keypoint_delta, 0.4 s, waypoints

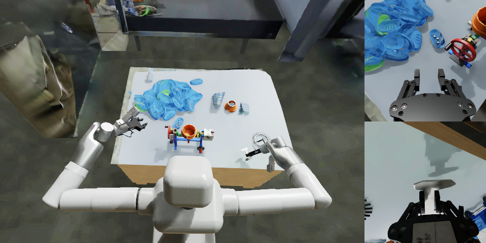R 440 1177 457, -33 94 12, -86 -25 -45, 15. L -225 972 578, 56 58 59, 67 9 -73, 31. Camera 1243, 1 86 51, 100 -1 0

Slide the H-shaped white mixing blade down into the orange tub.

R509494496446479506474481520 L546467518505497489527494484
